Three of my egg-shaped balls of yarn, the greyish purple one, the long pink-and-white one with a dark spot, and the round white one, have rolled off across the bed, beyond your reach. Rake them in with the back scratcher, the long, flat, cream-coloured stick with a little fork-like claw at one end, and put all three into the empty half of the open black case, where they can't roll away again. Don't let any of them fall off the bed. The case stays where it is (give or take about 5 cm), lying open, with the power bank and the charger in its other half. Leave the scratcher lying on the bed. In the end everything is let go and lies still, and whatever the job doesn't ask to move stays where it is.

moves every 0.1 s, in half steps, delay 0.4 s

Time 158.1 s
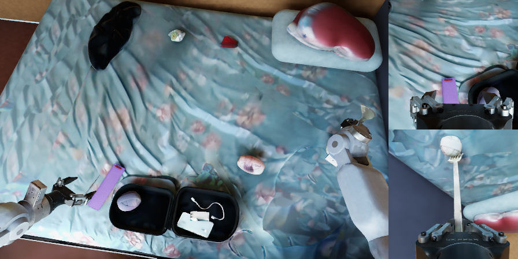C562 R645732380554560559427499569013e607670245 L406758331537574556584501445087e336652226

R414502422
R416500428e513506440
R435502448e509508457
R455502463
R480500482
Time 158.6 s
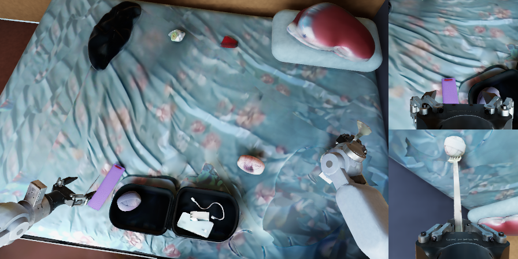C562 R636732363556560557429499570013e611669234 L406758331537574556584501445087e336652226

R493500493
hold
hold
hold
R502480504
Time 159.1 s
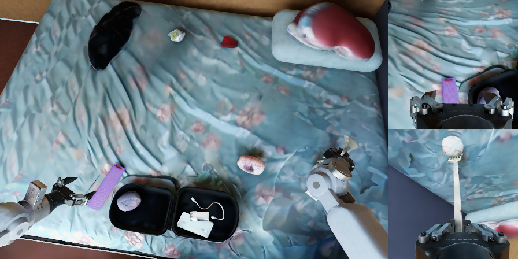C562 R625732353554561558428499569013e612669225 L406758331537574556584501445087e336652226

R505462507
R508424519
R513402525504500501490
R515402536516506514490
R513422543524510527490
R514460547533516540490
R512486549539520552490
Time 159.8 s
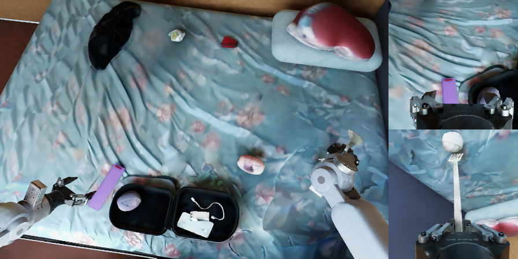C562 R626723355554561558428499569013e612668226 L406758331537574556584501445087e336652226

R511524539538522558490e501528490
R514538532536522560490e500534486
R501570524532522562490
R494586517528522565490
R481608506524522565490
